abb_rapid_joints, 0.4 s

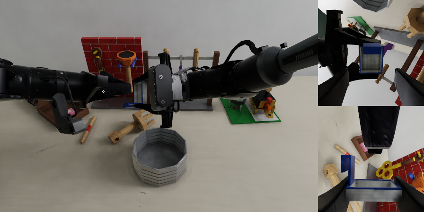R joints 22 122 -71 -74 -43 -2, 424 31 159, 38 85 -36, 69 1 73, 54. L joints -11 104 -56 82 -45 90, 399 75 184, 46 -78 -42, 57 62 -53, 61. Camera 5 -20 452, 78 1 -62, 0 -100 -2
T_ROB_R: MoveAbsJ [21.7,122.1,-71.4,-73.6,-43.2,-2.1], vmax, fine, tool0;
T_ROB_R: g_MoveTo 53.7;
T_ROB_L: MoveAbsJ [-10.6,103.9,-55.9,82.3,-44.6,90.4], vmax, fine, tool0;
T_ROB_L: g_MoveTo 61.2;

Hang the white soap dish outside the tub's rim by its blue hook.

T_ROB_R: g_MoveTo 12.3;
T_ROB_L: MoveAbsJ [-15.4,111.5,-62.1,77.1,-42.7,92.7], vmax, fine, tool0;
T_ROB_L: g_MoveTo 58.2;
